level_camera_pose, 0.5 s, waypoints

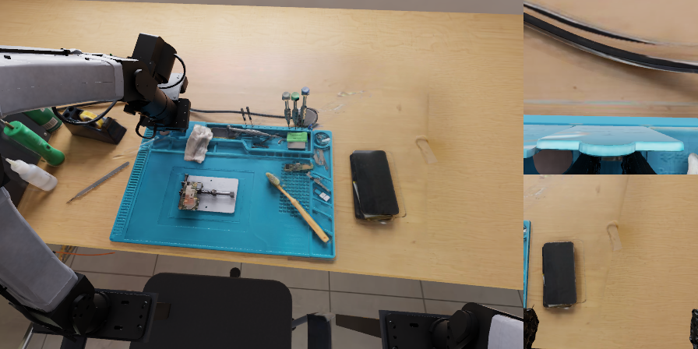R 361 248 214, 2 88 47, 100 2 -7, 94. L -218 538 399, 2 94 33, 100 1 -9, 16. Camera 557, -3 90 44, 100 3 0
R590562304502588547600502493094 L446634350502594533600501491016

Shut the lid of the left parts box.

L440616347501597524600501490038
